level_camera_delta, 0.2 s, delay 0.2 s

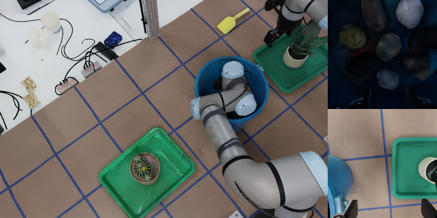R 390 1127 738, -1 100 3, 84 -1 53, 88. L 224 1382 518, 7 97 -22, 95 0 31, 52. Camera 1454, -4 93 38, 100 4 0

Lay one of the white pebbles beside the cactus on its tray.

R500500500 L502509499500500500500
